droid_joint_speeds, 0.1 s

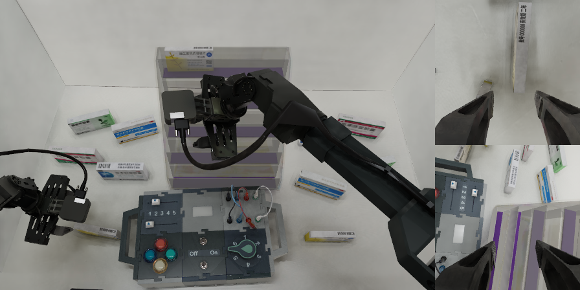R joints 38 9 -4 20 60 -72, 348 60 324, 14 51 -85, 95 18 26, 42. L joints 27 -2 51 -17 43 138, 234 368 106, 6 -19 -98, -99 15 -8, 42. Camera 14 7 862, 49 2 -87, 3 -100 0

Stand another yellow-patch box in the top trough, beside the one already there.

[0.00, -0.01, 0.01, 0.00, 0.00, -0.01, 0.36, 0.00, -0.01, 0.02, 0.01, -0.01, -0.02, 0.36]
